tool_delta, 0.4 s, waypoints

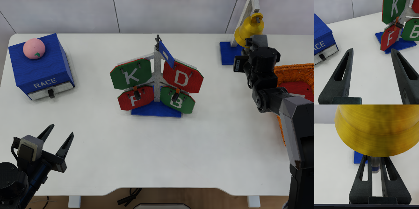R 284 888 530, -2 48 88, 100 0 2, 14. L -239 763 222, 36 26 90, 93 -1 -37, 53. Camera 1035, 0 93 36, 100 0 0

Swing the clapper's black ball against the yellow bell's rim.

R502498475500469500486 L500500500500500500501
